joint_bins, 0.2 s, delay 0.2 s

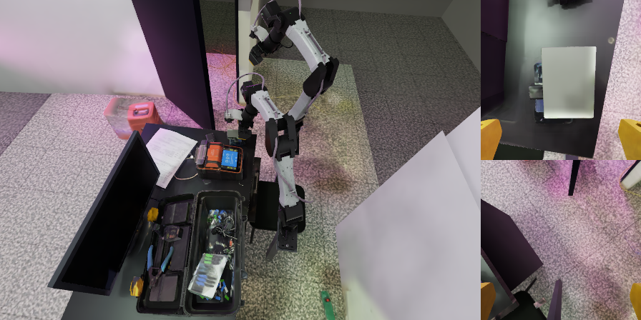R joints -47 76 98 -84 -6 -11, 200 -417 315, 40 -27 -87, -57 -82 0, 94. L joints -64 130 118 -73 -20 -73, 255 -161 103, 34 7 -94, 18 -98 -1, 82. Camera 154 534 985, 7 -51 -86, -99 -14 0

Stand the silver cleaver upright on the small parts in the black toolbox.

128 128 128 128 128 128 255 130 128 116 142 128 130 221
